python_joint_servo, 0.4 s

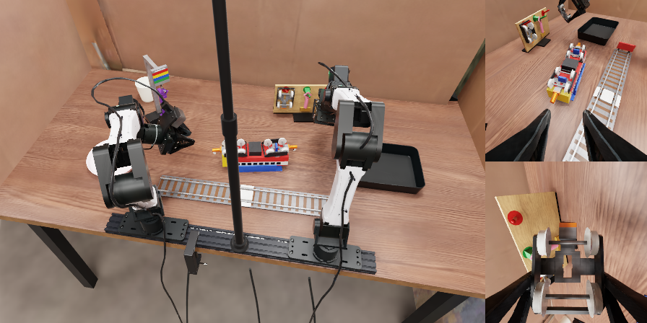R joints 3 99 72 -24 -6 93, 467 -212 152, 65 14 -75, -76 2 -65, 64. L joints 24 59 41 -60 62 77, 217 184 194, 46 -76 -45, -86 -51 -1, 32. Camera -472 -96 919, 65 11 -75, 17 -99 0
right.servo_j([0.053, 1.725, 1.249, -0.417, -0.112, 1.628])
right.gripper.move(0.064)
left.servo_j([0.416, 1.035, 0.720, -1.042, 1.083, 1.342])
left.gripper.move(0.032)

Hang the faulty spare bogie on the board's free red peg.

right.servo_j([-0.045, 1.914, 1.503, -0.496, -0.113, 1.910])
right.gripper.move(0.023)
